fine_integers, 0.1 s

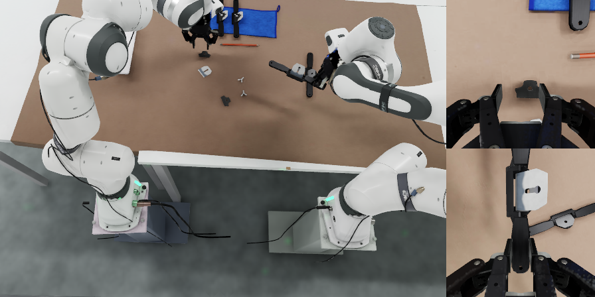R 366 -260 150, 18 21 -96, 92 -38 9, 24. L 575 166 39, 3 3 -100, -2 -100 -4, 53. Camera -299 25 1114, 37 2 -93, 7 -100 1
36643,-25967,15002,-25151,-17118,-4049,2363,57514,16574,3886,-31062,264,-535,5326

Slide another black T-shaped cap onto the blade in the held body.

36644,-25968,15001,-25164,-17113,-4034,0,57771,15410,2144,-31411,542,-24,5332
